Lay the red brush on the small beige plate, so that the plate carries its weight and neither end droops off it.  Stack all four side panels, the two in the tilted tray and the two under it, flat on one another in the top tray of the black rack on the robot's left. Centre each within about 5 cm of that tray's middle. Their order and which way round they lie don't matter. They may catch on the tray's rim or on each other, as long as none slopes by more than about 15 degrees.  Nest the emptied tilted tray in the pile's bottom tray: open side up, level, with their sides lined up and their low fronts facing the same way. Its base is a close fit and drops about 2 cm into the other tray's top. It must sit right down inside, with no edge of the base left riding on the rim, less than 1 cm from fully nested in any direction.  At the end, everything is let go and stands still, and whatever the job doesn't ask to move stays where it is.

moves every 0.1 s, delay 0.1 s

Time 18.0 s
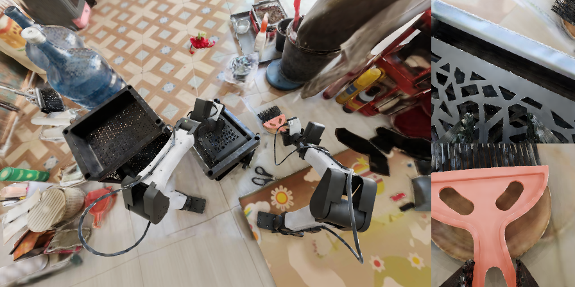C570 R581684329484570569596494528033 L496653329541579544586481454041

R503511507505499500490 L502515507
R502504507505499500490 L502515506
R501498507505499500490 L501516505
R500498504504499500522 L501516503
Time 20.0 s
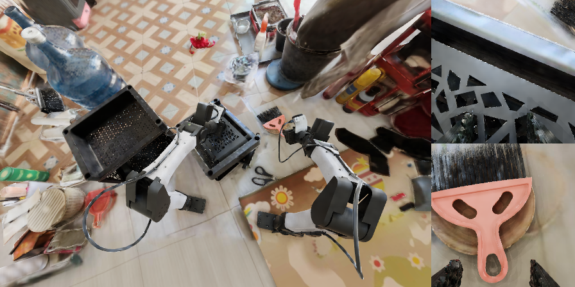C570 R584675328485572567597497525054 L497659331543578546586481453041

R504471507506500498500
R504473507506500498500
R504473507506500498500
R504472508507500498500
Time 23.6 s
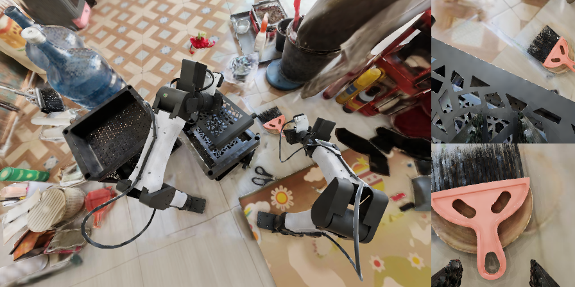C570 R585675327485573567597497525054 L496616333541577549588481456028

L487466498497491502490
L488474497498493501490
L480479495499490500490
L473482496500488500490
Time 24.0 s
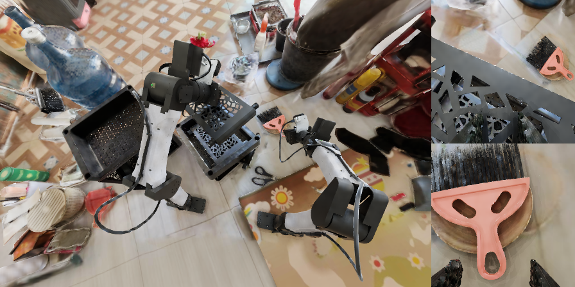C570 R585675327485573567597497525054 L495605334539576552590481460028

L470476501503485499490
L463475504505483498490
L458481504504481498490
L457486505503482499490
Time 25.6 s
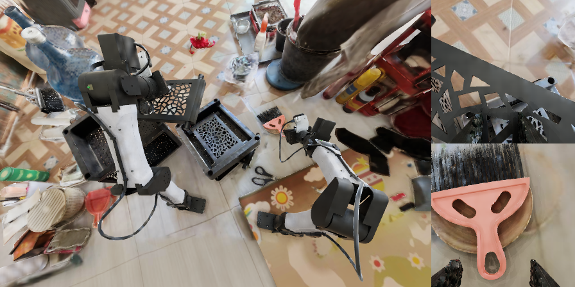C570 R585675327485573567597497525054 L442598339494576565594483529028

L452482488507480502490
L452482487507480502490
L454482487507481502490
R494486502499499500500 L454483486507481503490
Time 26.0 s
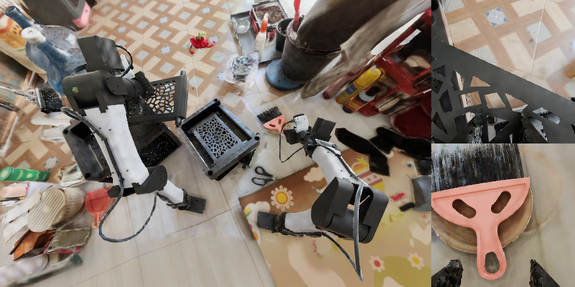C570 R585675327485573567597497525054 L427598337482576563587483546028

R488473504498499500500 L454483485507480503490
R483460507497499499500 L454484485507480503490
R480449509498499499500 L453485485507480503490
R476448507497498499500 L452485485507480503490
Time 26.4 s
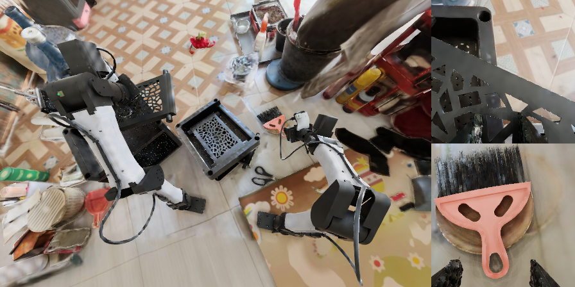C570 R583669329484574565597498525054 L415597333471575559579483559028

R477455502495499499500 L453486487507481504490
R478460500493499499500 L453486488507480504490
R478461498493500499500 L452488490507480505490
R479460499493500499500 L452489492507480505490
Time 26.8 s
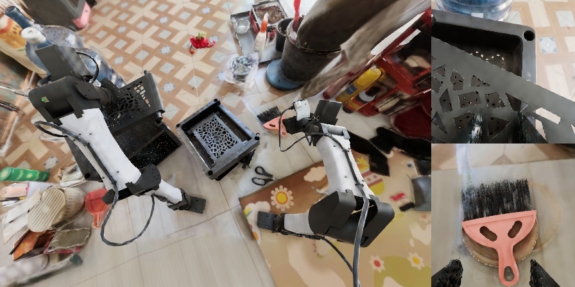C570 R577654332483575564596498528054 L402596328460574554567483573028

R474466499492499499500 L450493493507480505490
R470474500491499499500 L449493495508480505490
R469485500489499500500 L450492496508481506490
R478501499488500500500 L462492500507486505490
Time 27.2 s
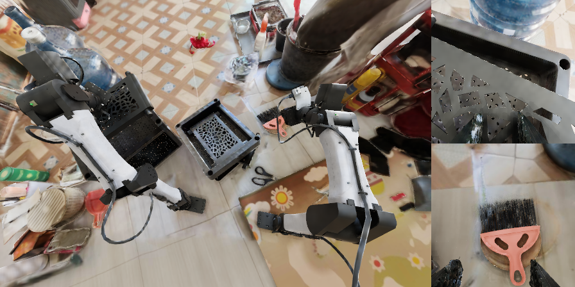C570 R569638334483576563595497530054 L389596323449572547552483583028

R482518498488501499512 L472497503505490504490
R484526498489501499512 L480498503504494503490
R482525501491500499506 L483498501503495503490
R483523503492499499500 L483500501502495503490
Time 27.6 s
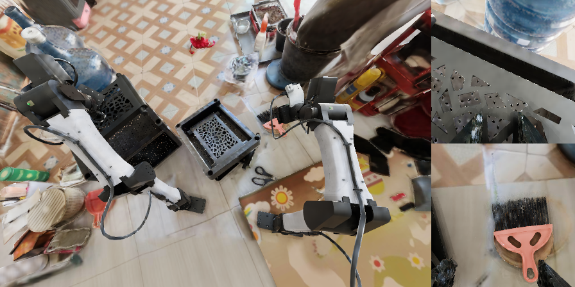C570 R563638334482580557595499531066 L383598322446572543546483587028

R486521503493500498500 L484502502501495502490
R489518504494500498500 L485503503501496502490
R489515504495500498500 L485504502501496502490
R490514505496500498500 L487501500501496502490
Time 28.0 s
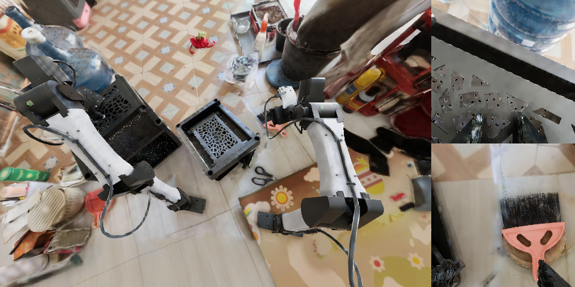C570 R559642334482583553595500532066 L381600322446573541544483588028

R490513505496500498500 L488501500501496502490
R490512505497500498500 L488500501501496502490
R492510505 L489500501501497502490
R495508505 L489499501502497502490
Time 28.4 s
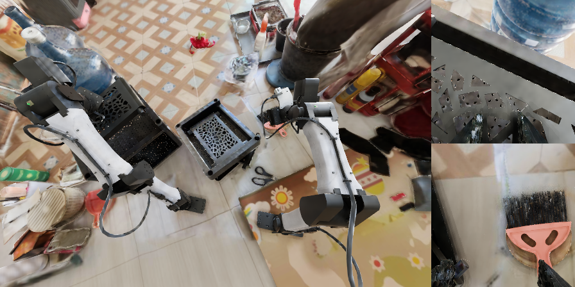C570 R557644334482584552595500532066 L379601322446574539543484589028

R496508505 L491496500502497502490
R497508505 L492496500502497503490
R496508505 L493496500502497503490
R496508505 L493497500502497502490
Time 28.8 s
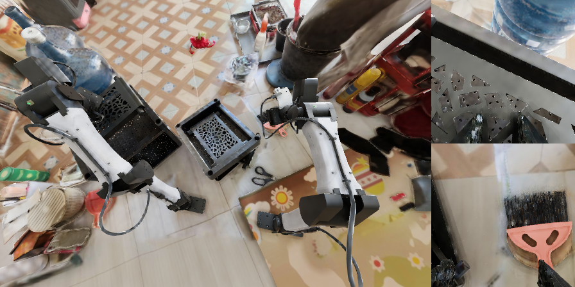C570 R557644334483584552595500532066 L379601322446574539542484589028

R497508505 L493496500502497502490
R496508505 L493496500502498502490
R496508505 L493496500502498502490
R496508505 L493497500502498502490
R496508505 L494497500502498502490
R496508505 L494497500502498502490
R497507504 L494497500502498502490
R499503502 L494497500502498502490
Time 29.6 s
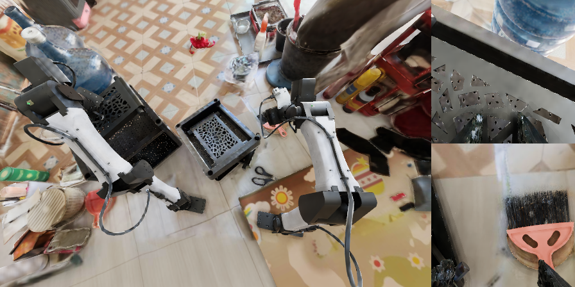C570 R556645335483585550595500532066 L379601322445574539542484589028

L494497500502498502490
R500498500 L494496500502498503490
L495494500502498503490
L496492500503498503490
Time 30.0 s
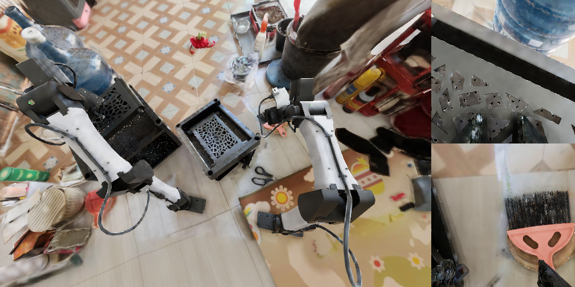C570 R556646335483585550595500532066 L378603322446575538541485590028

L497490499503499503490
L498490499503499503490
L498491499503499503490
L498490499503499503490
L494501498501498502490
L491511496499497501490
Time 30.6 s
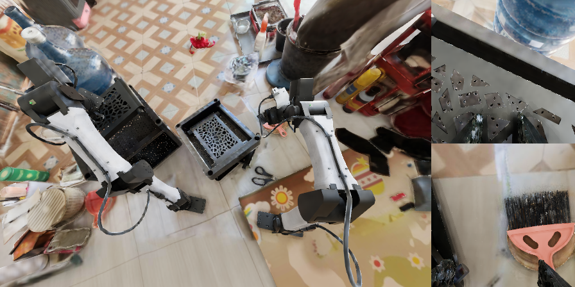C570 R556646335483585550595500532066 L377603322445575538541485590028

L488519494498497501490
L487516493500497502490
L487504492503498504490
L488495492505499506490
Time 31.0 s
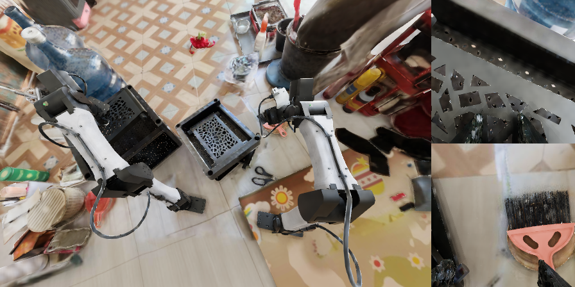C570 R555646335483585550595500532066 L373617320449581529537491592027

L491493494506500506490
L495497496506502506490
L499502500504503507490
L501505503502503508490
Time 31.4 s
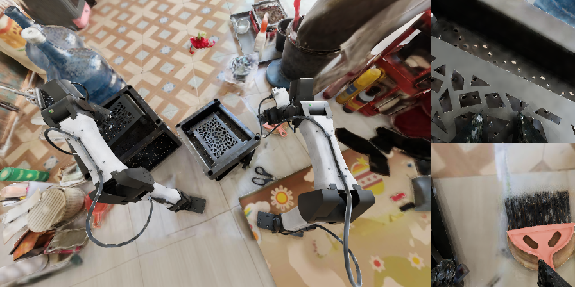C570 R555646335483585550595500532066 L371621318447580528535490593027

L502505506501503510490
L502504507500503511490
L503503506500503508490
L503505505500503506490
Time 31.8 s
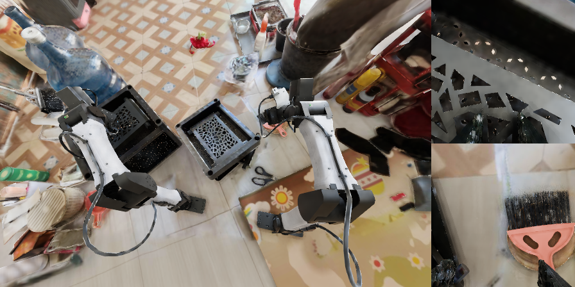C570 R555646335483585550595500532066 L371626318442577527535493593027

L503506505501503504490
L504507504501503503490
L504506504501503501490
L504508505
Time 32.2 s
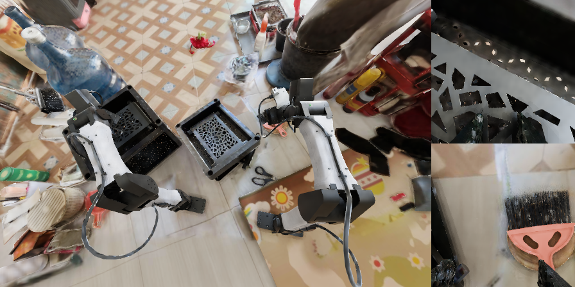C570 R555646335483585550595500532066 L371629318439574526535496593027

L505509505501503500490
L506510505500503499490
L506511505499504498490
L506509505499504497490
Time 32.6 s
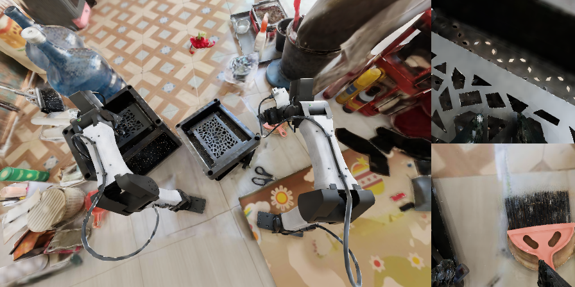C570 R555646335483585550595500532066 L371630318437573526535497594027

L506509505499504497490
L506509505499504497490
L506509505499504497490
L506509505499504497490
L506509504499504497490
L505508504499503497490
L505507503500503497490
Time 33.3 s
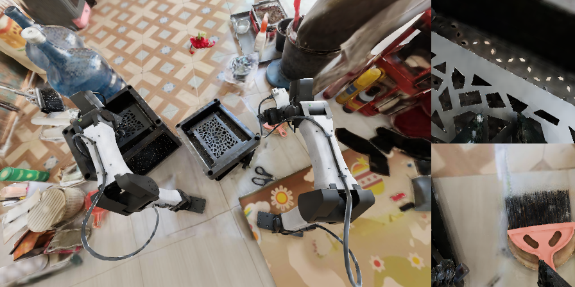C570 R555646335483585550595500532066 L371630318437573526536497593027

L505506503500502497490
L505506503500502497490
L505506503500502497490
L505506502500502497490
L505506502500502497490
L505506502500502497490
L505506502500502497490
L505506502500502497490
L505506502500502497490
